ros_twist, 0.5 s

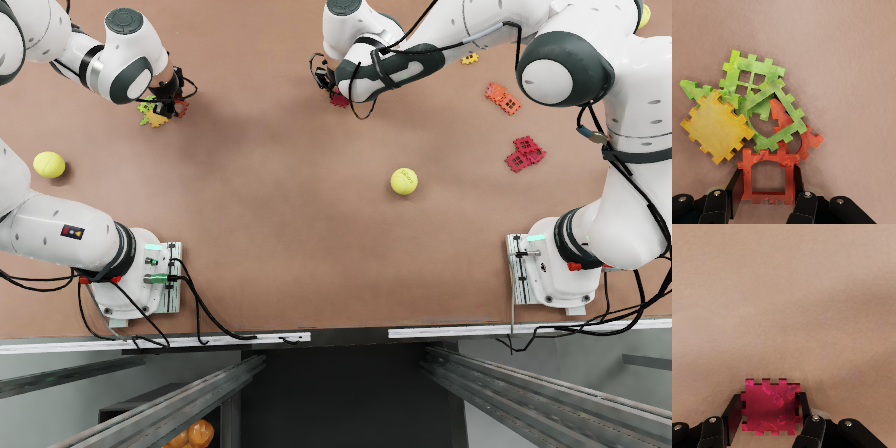R 433 -7 9, 0 0 -100, -29 -96 0, 52. L 414 446 12, 3 9 -100, 96 -29 0, 44. Camera -168 23 1052, 22 -1 -97, -3 -100 0

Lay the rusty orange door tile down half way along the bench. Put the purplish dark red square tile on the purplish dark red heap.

right_twist: {linear: {x: 0.001, y: 0.001, z: 0.003}, angular: {x: 0.00, y: 0.00, z: 0.00}}
right_gripper: {position: 0.004}
left_twist: {linear: {x: 0.000, y: 0.000, z: 0.000}, angular: {x: 0.00, y: 0.00, z: 0.00}}
left_gripper: {position: 0.004}
